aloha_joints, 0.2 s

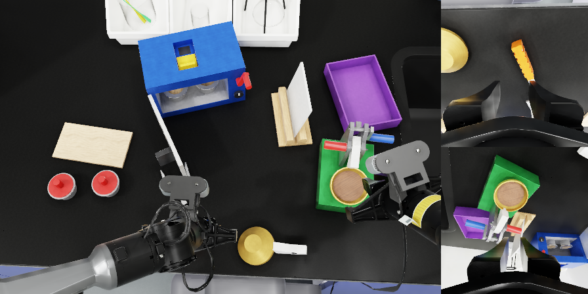R joints 19 54 -44 2 48 -2, 232 -208 193, 58 22 -78, -36 93 0, 16. L joints -62 80 -47 18 54 -70, 169 99 86, 31 -4 -95, 3 100 -3, 35. Camera 0 3 845, 41 7 -91, 5 -100 -5
[-1.080, 1.397, -0.820, 0.311, 0.940, -1.220, 0.41, 0.340, 0.940, -0.774, 0.039, 0.839, -0.040, 0.18]

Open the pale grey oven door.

[-1.081, 1.539, -0.714, 0.309, 0.797, -1.302, 0.40, 0.340, 0.940, -0.774, 0.039, 0.839, -0.040, 0.19]
